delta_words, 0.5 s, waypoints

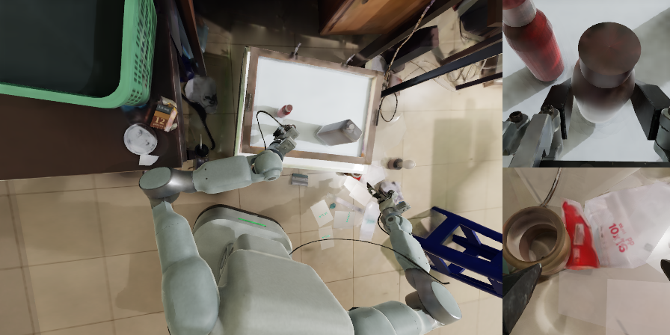R 929 933 -203, 27 82 51, 88 0 -48, 100. L 289 756 116, 50 69 53, 73 1 -69, 44. Camera 1089, 15 99 -8, 99 -15 0

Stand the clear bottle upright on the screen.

R tipaway 0 open 1 L right 1 down 23 near 1 tipaway 0 close 44
